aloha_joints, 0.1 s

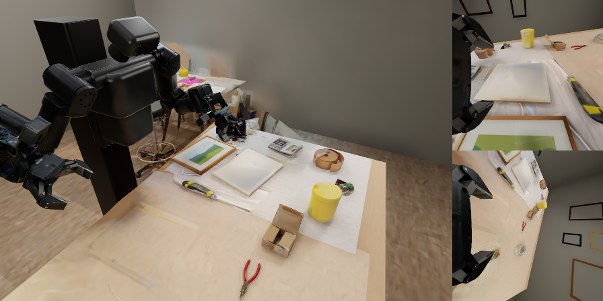R joints 25 -24 -65 -154 4 76 89, 258 -435 282, 76 31 -57, 39 -92 2, 107. L joints 22 25 -5 -141 -72 9 -70, 378 205 120, 66 -17 -73, -70 19 -69, 107. Camera 780 -718 720, -37 75 -55, 90 44 0
[0.389, 0.436, -0.084, -2.469, -1.255, 0.150, -1.225, 1.00, 0.433, -0.419, -1.131, -2.694, 0.076, 1.320, 1.559, 1.00]

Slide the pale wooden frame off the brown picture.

done
